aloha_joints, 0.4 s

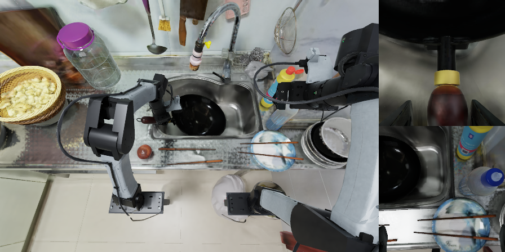R joints -13 77 99 -84 -6 -10, 275 -277 310, 48 0 -88, -2 -100 -1, 98. L joints -11 118 79 -51 2 55, 369 153 4, 1 -3 -100, -91 -41 0, 51. Camera 4 8 709, 42 2 -91, 1 -100 -2
[-0.196, 2.053, 1.387, -0.886, 0.027, 0.961, 0.51, -0.235, 1.347, 1.734, -1.469, -0.104, -0.182, 1.00]

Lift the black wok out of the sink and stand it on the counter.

[-0.195, 2.051, 1.360, -0.875, 0.032, 0.959, 0.50, -0.235, 1.347, 1.734, -1.469, -0.104, -0.182, 1.00]
